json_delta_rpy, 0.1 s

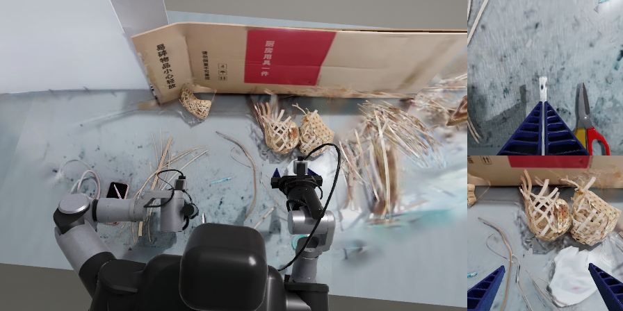R 438 -221 218, 80 12 -59, 14 -99 -1, 103. L 282 156 76, 24 1 -97, 5 -100 0, 5. Camera 42 -37 1324, 36 2 -93, 9 -100 1

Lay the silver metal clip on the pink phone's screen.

{"left": {"position": {"x": -0.5, "y": 14.7, "z": 0.7}, "rotation": {"roll": 0.0, "pitch": 0.0, "yaw": 1.5}, "grip": 0.00}}
